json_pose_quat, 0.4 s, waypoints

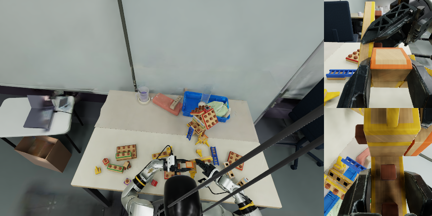R 250 -131 186, 74 58 -35, -3 54 84, 31. L 229 -81 186, 3 -100 8, -100 -3 -3, 31. Camera -103 78 1016, 66 -1 -75, 2 -100 3
{"right": {"position": [0.250, -0.131, 0.186], "rotation": [0.360, 0.180, 0.801, 0.443], "gripper": 0.031}, "left": {"position": [0.229, -0.081, 0.186], "rotation": [0.506, 0.478, -0.479, 0.535], "gripper": 0.031}}

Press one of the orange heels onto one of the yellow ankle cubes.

{"right": {"position": [0.250, -0.135, 0.181], "rotation": [0.357, 0.184, 0.807, 0.433], "gripper": 0.000}, "left": {"position": [0.229, -0.081, 0.190], "rotation": [0.507, 0.462, -0.478, 0.549], "gripper": 0.000}}
